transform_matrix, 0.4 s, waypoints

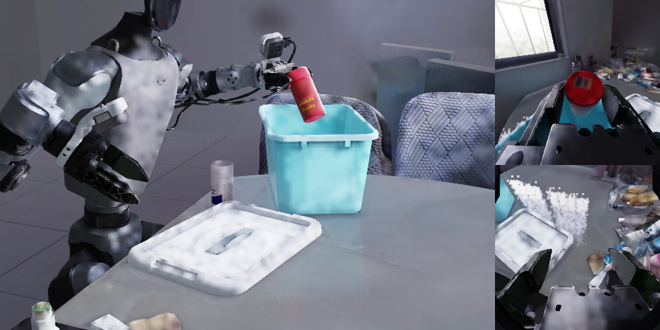R 175 -278 179, 74 32 -59, 39 -92 -1, 82. L 243 230 262, 77 -63 10, -62 -78 -13, 48. Camera 612 -935 451, -36 88 -30, 92 38 0
right matrix: 0.547 0.391 0.741 0.175 0.221 -0.920 0.322 -0.278 0.808 -0.012 -0.590 0.179; gripper: 0.082
left matrix: -0.165 -0.617 0.770 0.243 -0.039 -0.776 -0.630 0.230 0.985 -0.134 0.104 0.262; gripper: 0.048

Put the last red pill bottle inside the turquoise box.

right matrix: 0.547 0.391 0.740 0.175 0.222 -0.920 0.323 -0.277 0.808 -0.012 -0.590 0.179
left matrix: 0.211 -0.592 0.778 0.311 -0.202 -0.805 -0.558 0.235 0.956 -0.040 -0.290 0.185; gripper: 0.005
